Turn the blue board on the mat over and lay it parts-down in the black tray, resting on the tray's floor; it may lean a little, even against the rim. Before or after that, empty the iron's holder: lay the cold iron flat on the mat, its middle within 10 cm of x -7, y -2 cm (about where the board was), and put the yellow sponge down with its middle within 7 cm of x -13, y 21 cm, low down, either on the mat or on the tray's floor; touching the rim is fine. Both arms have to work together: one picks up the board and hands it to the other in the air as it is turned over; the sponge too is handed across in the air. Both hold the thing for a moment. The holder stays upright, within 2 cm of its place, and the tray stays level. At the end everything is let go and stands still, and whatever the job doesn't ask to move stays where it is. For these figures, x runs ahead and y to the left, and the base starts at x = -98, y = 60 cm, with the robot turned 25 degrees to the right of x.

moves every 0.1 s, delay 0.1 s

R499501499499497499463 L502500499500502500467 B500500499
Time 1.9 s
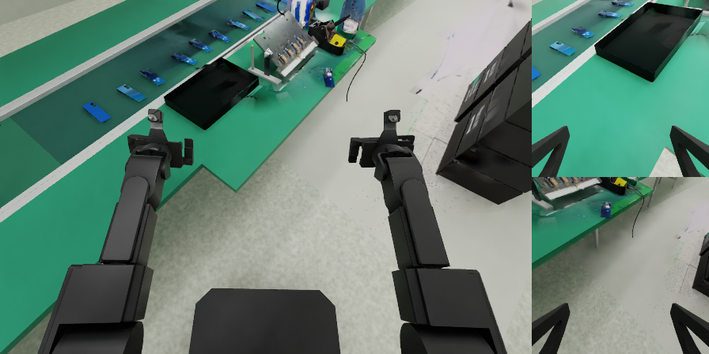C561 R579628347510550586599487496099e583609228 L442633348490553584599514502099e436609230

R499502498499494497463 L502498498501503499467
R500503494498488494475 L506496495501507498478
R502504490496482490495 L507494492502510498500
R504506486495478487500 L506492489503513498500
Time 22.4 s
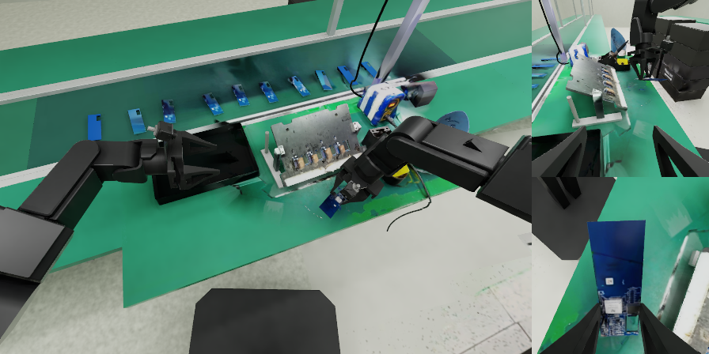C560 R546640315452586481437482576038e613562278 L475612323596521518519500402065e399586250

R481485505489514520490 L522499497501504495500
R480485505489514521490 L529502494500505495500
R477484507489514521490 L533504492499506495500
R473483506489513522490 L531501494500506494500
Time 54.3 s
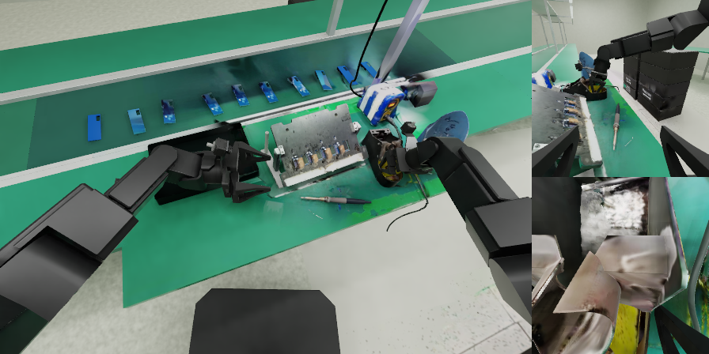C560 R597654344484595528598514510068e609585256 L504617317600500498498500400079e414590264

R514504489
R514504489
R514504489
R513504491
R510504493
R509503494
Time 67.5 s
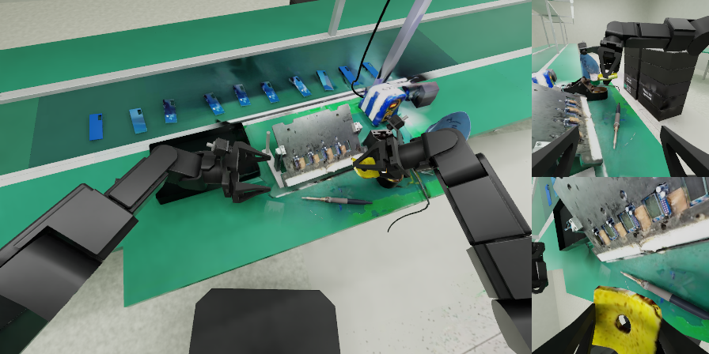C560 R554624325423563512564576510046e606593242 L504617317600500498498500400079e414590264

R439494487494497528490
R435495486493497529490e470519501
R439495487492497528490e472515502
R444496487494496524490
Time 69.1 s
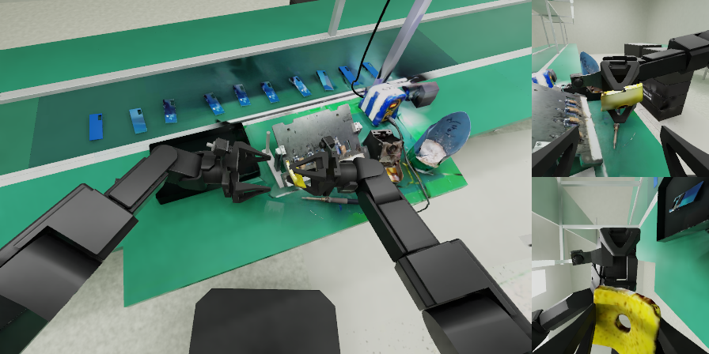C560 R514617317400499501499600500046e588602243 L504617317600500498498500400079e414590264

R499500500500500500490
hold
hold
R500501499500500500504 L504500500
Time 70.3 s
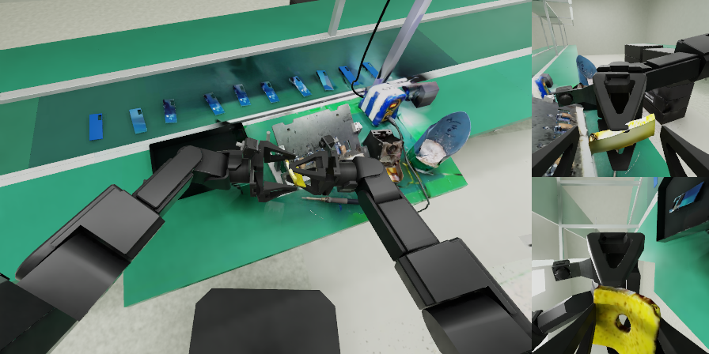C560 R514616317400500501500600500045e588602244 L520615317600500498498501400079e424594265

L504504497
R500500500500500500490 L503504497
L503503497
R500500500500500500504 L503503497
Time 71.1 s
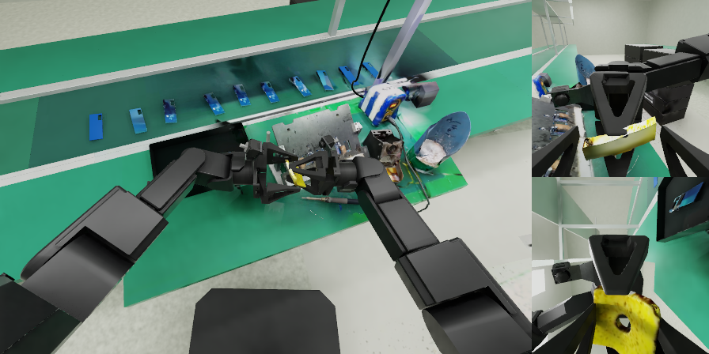C560 R514616317400500501500600500045e588602244 L520616316600500498498500400079e425595265

hold
R500501500500500500504 L500500500500500500460
L500500500500500500460
L500500500500500500466
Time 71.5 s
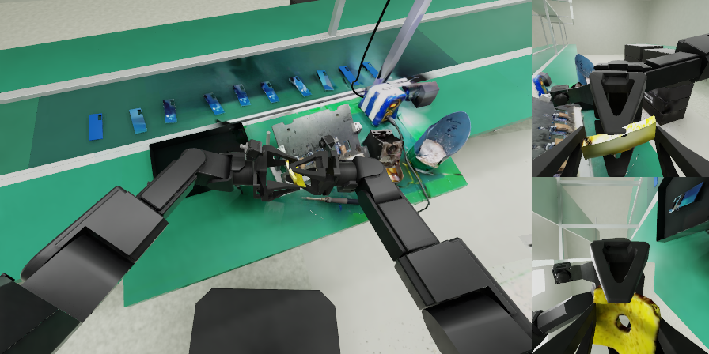C560 R514616317400500502500600500045e588602244 L520617316600500498498500400048e425595265

L500500501500500500485
L500500501500500500487
L500500501501500500487
L500500500501500500487
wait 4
R500500500500500500526
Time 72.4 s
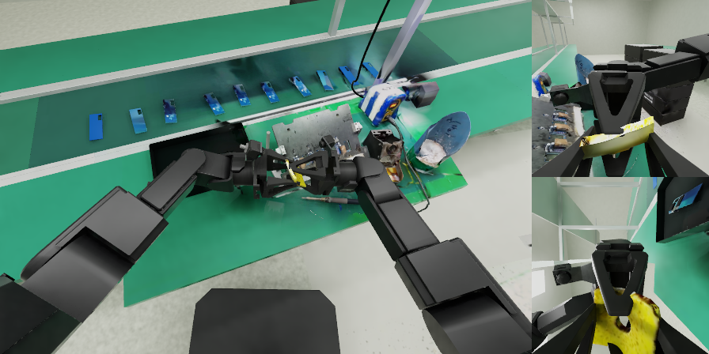C560 R514617317400500502500600500045e588602244 L520617316600500498498500400047e425595265

R500500500500500500526
R500500500500500500518
hold
hold
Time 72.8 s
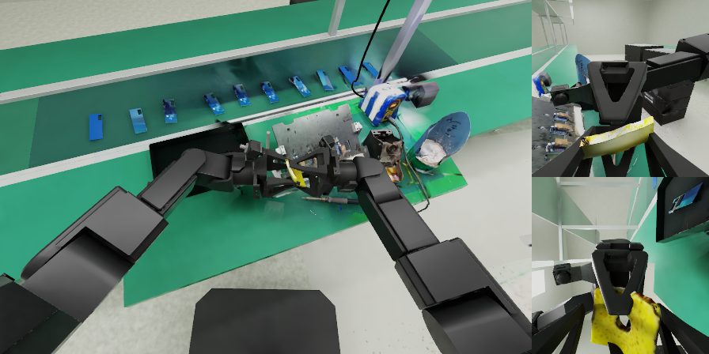C560 R514617317400500502500600500069e588602244 L520617316600500498498500400047e425595265

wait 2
R502500500 L498500500
R504500500 L496500500
R519499500502500500500 L485503500500500503490
R533498501504500500500e528488502 L476505500500500507490
R545497504509502499500e534484502 L471511502500500516490
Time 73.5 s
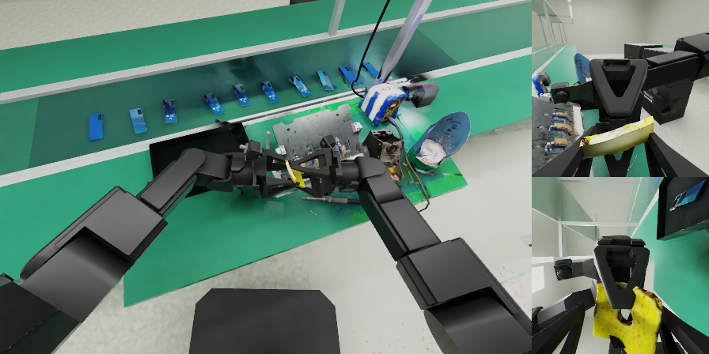C560 R518615316400497500497600504070e591601243 L518617316600504497497500400047e423594265

R547500501514501497500 L472516503501499523490
R541493504516501500500 L480512503502499525490
R538492505516501501500e520487504 L486510501502500526490
R540493506516502500500e524484506 L488511500502501526490
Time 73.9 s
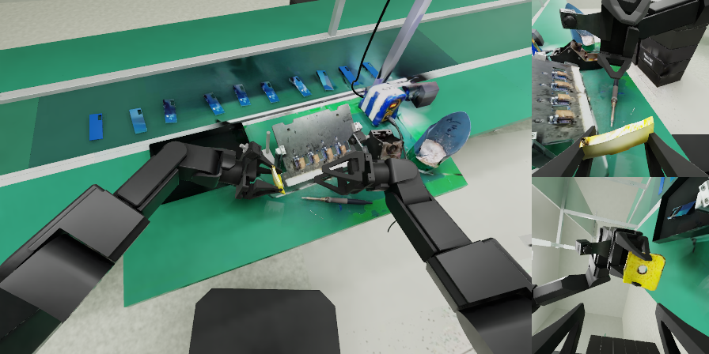C560 R534613316400498501498596527070e600596243 L510627315591542497497499400046e418592264

R541496505515501497500 L488512500502501526490
R527497504510501499500 L488514500502501528490
R516498504505502501500 L489513500502501528490
R509497504503502501500e512489508 L491512499501502527490
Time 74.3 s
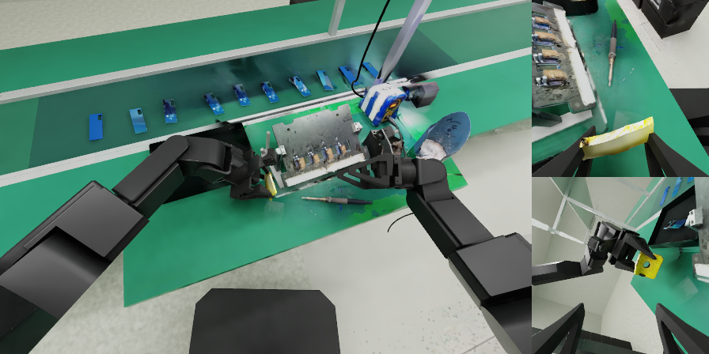C560 R544613315400501500500591541070e606592244 L504634315565576498497500400046e418591267

R506497505e514487509 L492512498501502526490
R505501501500498497500 L495513498501502526490
R502499502 L499512497501503526490
R500499502 L500513497500503525490
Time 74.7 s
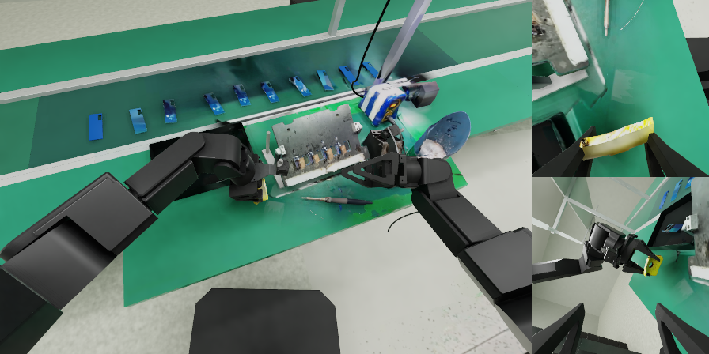C560 R546612316400501501501591542070e609589246 L498641315528596499496500400046e422589272

R501499502 L497514499500502526490
R500499502e507493506 L495519499500500521490
Re507492507 L497522499500500515490e513492518
R503501499 L497524499499500508490e506490516
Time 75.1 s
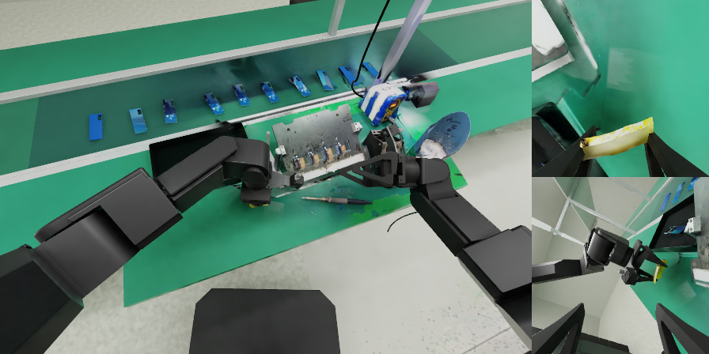C560 R545612316400500500500591542070e610588247 L497647314500600501495501400046e430589277

R503500501 L495524502499502505490
L493519502
L497514500
L501506500
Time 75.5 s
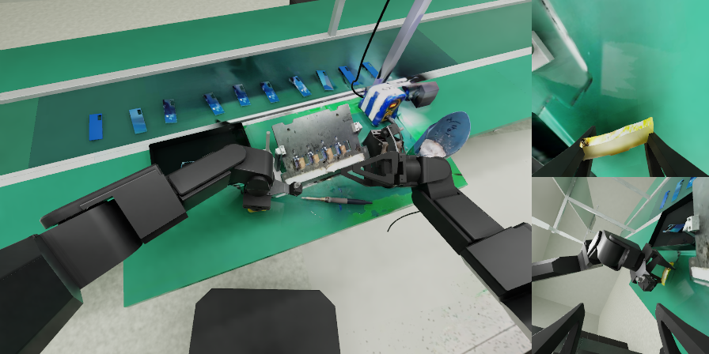C560 R546612317400501500501590543070e611587247 L496654315497600500494500400046e431587280

L501503500e500497504
L500502500e499496504
L498501501
L497501502
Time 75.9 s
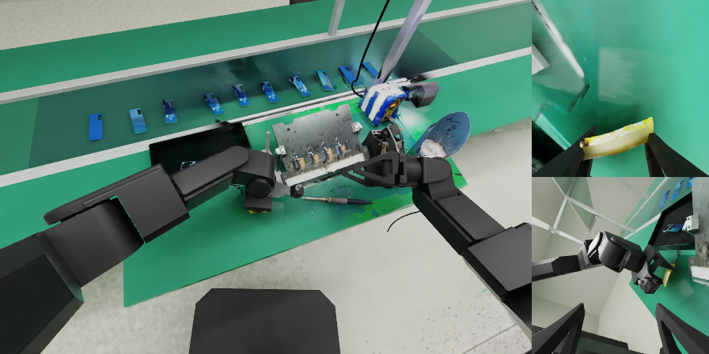C560 R546612316400501500501591542070e611587247 L497655314496600501493500400046e432587281

L498501501
L498501501
hold
hold
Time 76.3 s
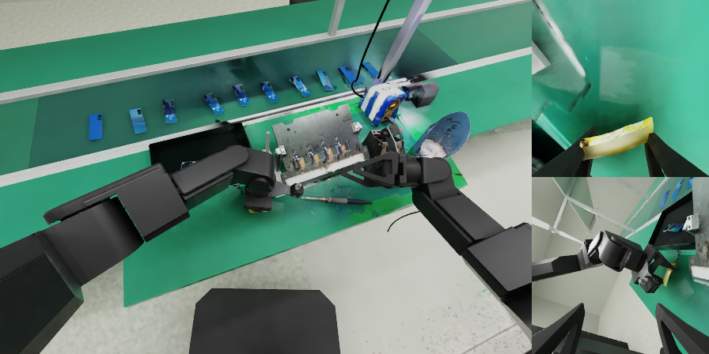C560 R546612316400501500501591542070e611587248 L497655314496600500493500400046e432586281

L500500500500499500530
L500500500500499500530
L500500500500500499523
L500500500500500499505
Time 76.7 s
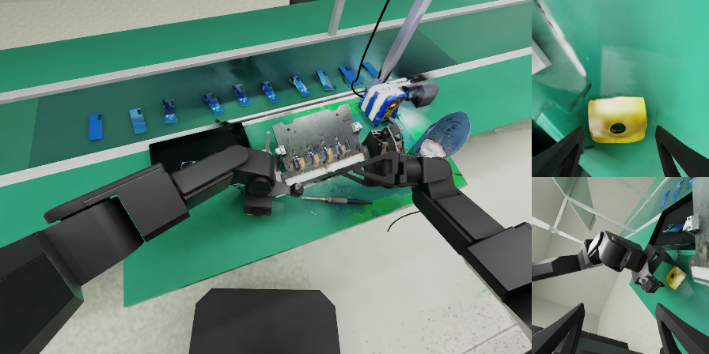C560 R546612316400501500501591542070e611587248 L497655314497600500494500400074e432586281

hold
hold
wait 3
L499497500
L499493500
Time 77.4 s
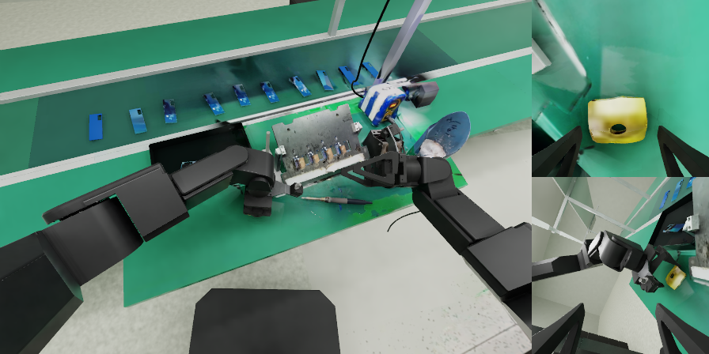C560 R546612316400501500501591542070e611587248 L496655314496600499494499400074e431586281

L499477500500500497500
L499463502501500493500
L494449506502500486500e463479504
L490442505502500481500e454471504
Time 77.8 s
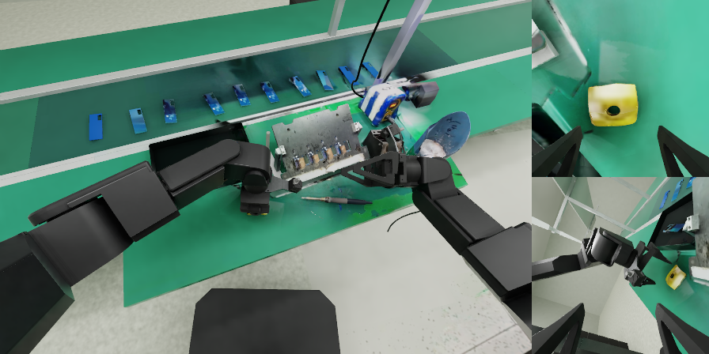C560 R546612316400501500501591542070e611587248 L497644312508600495496495400074e424583281

L485453508505502487500
L492469501502502489500
L504486497500501493500
L505493499e497496502
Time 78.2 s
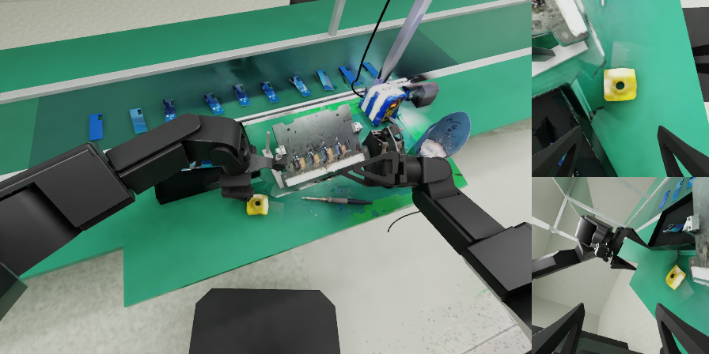C560 R546612316400501500501591542070e611587248 L492630315522598498494499400074e413576281

L502499500e499496503
L500500498
hold
hold
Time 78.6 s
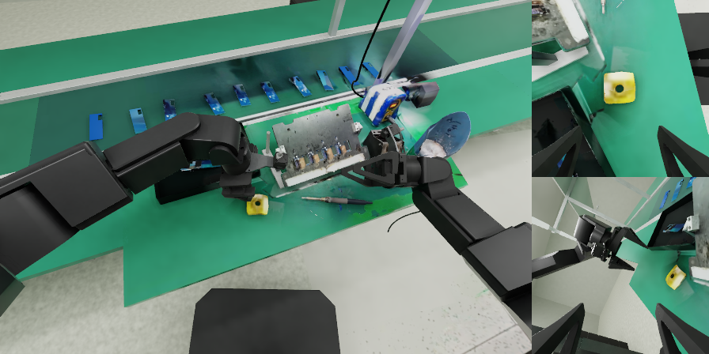C560 R546612316400501500501591542070e611587248 L492630315522597498495499400074e413576282

hold
hold
hold
hold
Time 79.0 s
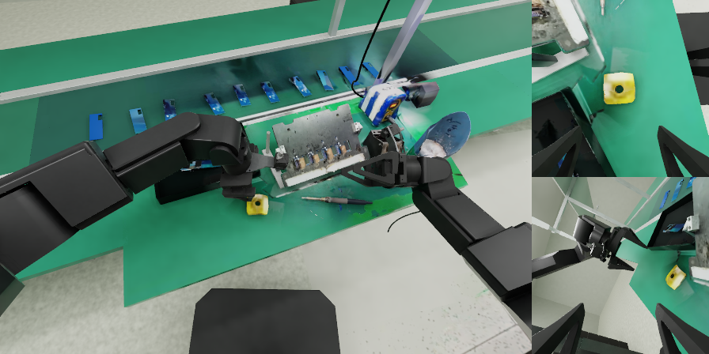C560 R546612316400501500501591542070e611587248 L492630315522597498494499400074e413575282

hold
hold
hold
hold
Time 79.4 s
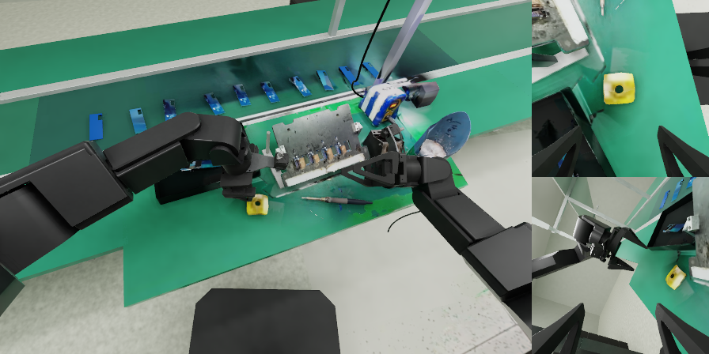C560 R546612316400501500501591542070e611587248 L492630315522597498494499400074e413575282

hold
hold
hold
hold
